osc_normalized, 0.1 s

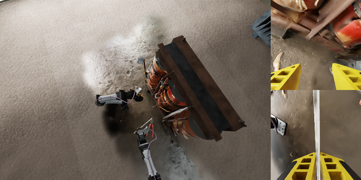R 51 -34 108, 15 57 -81, 36 -79 -49, 5. L 200 250 224, 79 -23 -57, 17 -81 56, 51. Camera 12 18 1395, 13 26 -96, 91 -42 1

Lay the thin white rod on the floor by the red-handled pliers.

[0.017, -0.043, -0.031, -0.145, 0.009, 0.065, 1.00, 0.009, 0.174, -0.024, 0.054, 0.037, 0.169, -0.10]
